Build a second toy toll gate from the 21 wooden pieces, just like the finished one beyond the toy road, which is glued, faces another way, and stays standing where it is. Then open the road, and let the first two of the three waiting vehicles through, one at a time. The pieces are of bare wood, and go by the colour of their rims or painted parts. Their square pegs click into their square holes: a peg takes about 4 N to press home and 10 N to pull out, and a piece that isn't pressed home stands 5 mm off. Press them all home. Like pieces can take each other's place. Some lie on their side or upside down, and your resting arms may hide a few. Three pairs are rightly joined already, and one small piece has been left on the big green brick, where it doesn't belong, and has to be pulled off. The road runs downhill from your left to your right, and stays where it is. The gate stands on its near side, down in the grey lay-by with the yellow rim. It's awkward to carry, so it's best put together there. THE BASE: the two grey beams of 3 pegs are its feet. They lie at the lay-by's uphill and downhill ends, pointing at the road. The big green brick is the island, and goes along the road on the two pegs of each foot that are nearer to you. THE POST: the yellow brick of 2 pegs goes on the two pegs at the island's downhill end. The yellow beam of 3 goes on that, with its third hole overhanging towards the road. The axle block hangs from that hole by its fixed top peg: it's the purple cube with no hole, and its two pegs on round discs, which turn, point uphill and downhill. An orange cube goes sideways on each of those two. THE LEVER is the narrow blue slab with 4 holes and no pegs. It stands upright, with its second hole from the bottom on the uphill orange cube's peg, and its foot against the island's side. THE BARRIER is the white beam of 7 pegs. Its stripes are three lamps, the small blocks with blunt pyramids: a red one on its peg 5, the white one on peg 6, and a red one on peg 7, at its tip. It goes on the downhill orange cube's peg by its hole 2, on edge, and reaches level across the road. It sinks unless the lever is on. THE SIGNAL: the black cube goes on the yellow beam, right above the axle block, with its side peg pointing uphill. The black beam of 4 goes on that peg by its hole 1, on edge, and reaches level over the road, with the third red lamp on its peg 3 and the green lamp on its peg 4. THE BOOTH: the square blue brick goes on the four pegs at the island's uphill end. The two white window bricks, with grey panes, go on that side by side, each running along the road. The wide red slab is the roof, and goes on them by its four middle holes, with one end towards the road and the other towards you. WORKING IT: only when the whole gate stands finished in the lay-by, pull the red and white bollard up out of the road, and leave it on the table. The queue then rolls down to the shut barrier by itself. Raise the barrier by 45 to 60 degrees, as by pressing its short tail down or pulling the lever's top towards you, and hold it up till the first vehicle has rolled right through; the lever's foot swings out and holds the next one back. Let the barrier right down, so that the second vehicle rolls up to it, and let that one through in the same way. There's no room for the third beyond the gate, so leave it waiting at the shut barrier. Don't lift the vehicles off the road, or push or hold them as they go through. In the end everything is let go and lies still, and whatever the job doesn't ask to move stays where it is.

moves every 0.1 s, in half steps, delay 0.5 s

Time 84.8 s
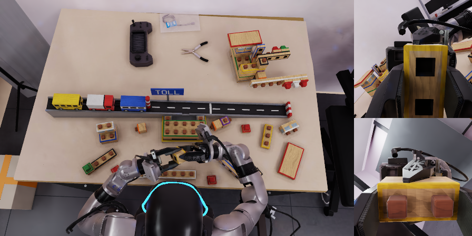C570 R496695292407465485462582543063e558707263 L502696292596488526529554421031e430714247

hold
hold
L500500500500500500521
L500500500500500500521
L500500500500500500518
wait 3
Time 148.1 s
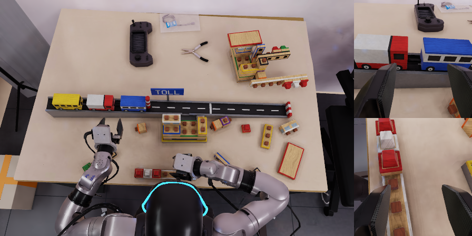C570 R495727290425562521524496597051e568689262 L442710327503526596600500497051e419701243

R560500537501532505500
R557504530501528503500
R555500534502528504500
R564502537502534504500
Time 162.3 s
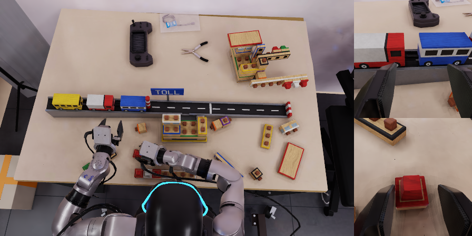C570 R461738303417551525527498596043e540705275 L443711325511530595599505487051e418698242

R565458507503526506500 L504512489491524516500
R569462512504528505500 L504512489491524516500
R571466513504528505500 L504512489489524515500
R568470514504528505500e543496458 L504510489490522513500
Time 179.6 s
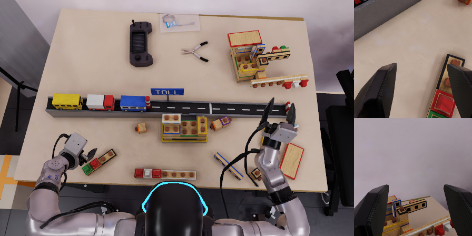C570 R575668326530469590595509472055e575687242 L422720308530571564585510449051e421658247

R534452473524516507500 L504484530519482488500
R537456468525518509500 L503480532520480489500
R544456459528522511500 L502478536524476486500
R533464466523516508500 L506480529520482489500
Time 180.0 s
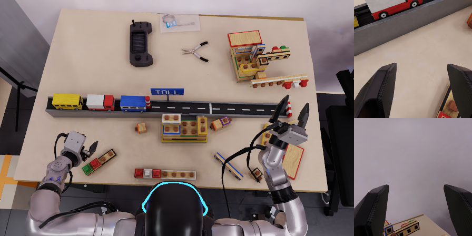C570 R581660323539458582592517464055e575689243 L422718312525561575591510461051e420660247

R538468462523518508500 L505478531523482488500
R545468454525522512500 L506474538526478487500
R555468444529526517500 L506470545532472484500
R557474441530528520500 L506466545532472484500
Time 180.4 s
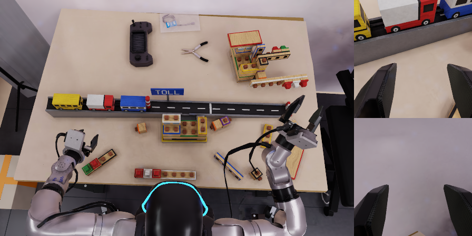C570 R588652317551450569586529457055e575689244 L422716318519549585596508474051e419662247

R556484438529528521500 L505474531522482490500
R555492440528528523500 L506482517512494495500
R553502440526528524500 L505486507507500500500
R553510440526528524500 L508490507
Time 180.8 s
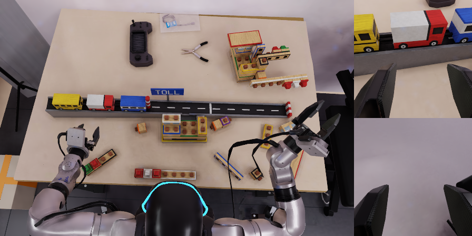C570 R596647310563445555577542452055e574690245 L423713323509536593599504489051e417666248

R549520443523526525500e492520509 L506490506
R546526444522526526500 L507492504
R540534447518526529500 L504492505
R538538450518526529500 L503494502
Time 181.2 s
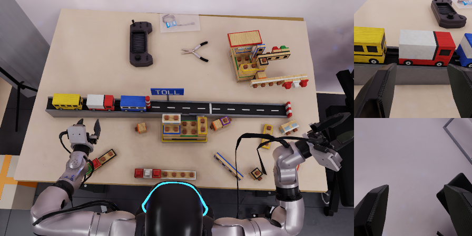C570 R606645299579449533561560449055e574692246 L422711327502528596600500497051e416670249

R533548454517524531500 L503498502
R531554458514524531500
R524562463511522534500
R518566469511522534500e479530525
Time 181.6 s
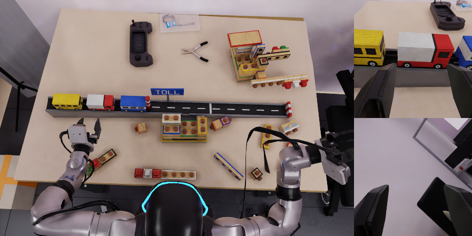C570 R615650289591461513540576449055e573695247 L423711327503527596600500497051e416671249

R510572474510520535500e473536531
R507572476507520536500
R499572481503518534500
R495574488502516536500
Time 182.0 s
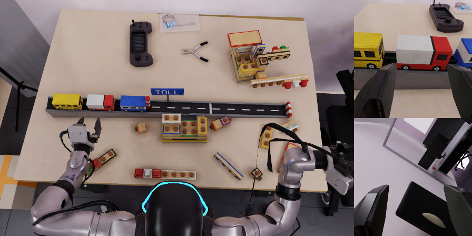C570 R621661281598481496515587453055e571698249 L423710327503526597600500497051e416671249

R486578497501514535500e466528531
R479578500500512537500e452532544
R483548502497508521500
R481536501496506519500
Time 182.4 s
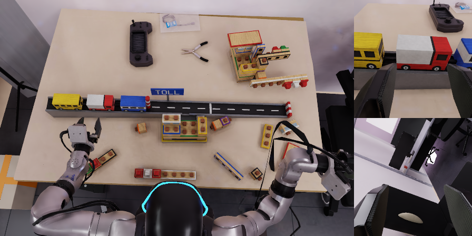C570 R623675276598506483488590458055e567703254 L423710327503526597600500497051e416671249

R474548506495506525500
R475542511495502520500
R472536509494504519500
R464542514493502524500e450504538
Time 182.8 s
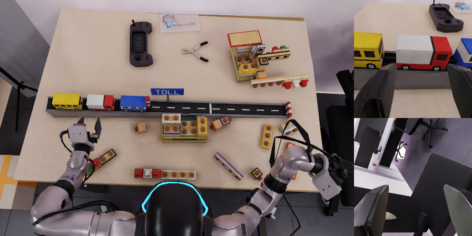C570 R621690275592530475463585462055e561707259 L423710327503526596600500497051e416671249

R465536517494500519500
R464530514490500517500
R458534517490500522500
R459528523494498519500
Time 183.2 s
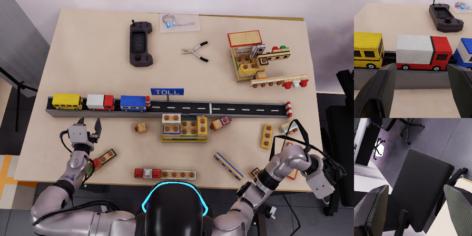C570 R618699274585543471448577463055e554709264 L423710327503526596600500497051e416671249

R457526519489496519500
R449530524488496521500
R454522524490494517500
R451516521488494516500
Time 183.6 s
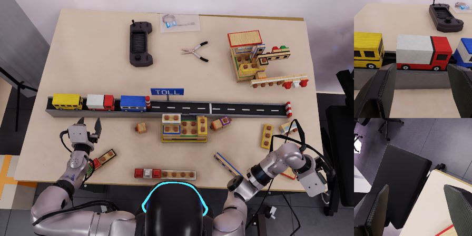C570 R611710276575558468434565462055e547710268 L423710327503526596600500497051e416671249

R442520524486492520500e448478526
R448512526488492516500
R449510521487490515500
R442510524485488519500
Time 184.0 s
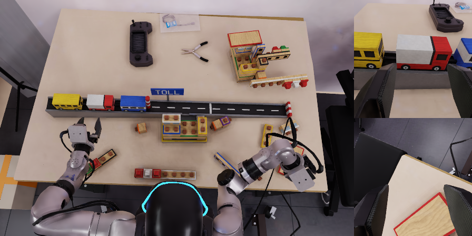C570 R602719278563568464423550459055e539708273 L423710327503526596600500497051e416671249

R447504527487488515500
R449498521486488513500
R449496521486486513500
R448494523487486511500
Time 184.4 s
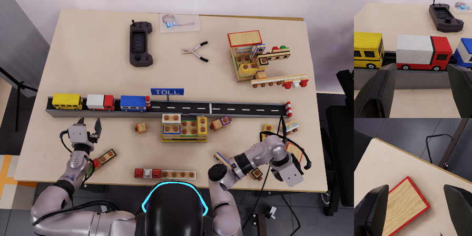C570 R593725280553575459417534455055e531706276 L423710327503526596600500497051e416671249

R472486516492490502500
R478484518494490499500
R479480520496490500500e475474507
R475480523496488500500e474472508
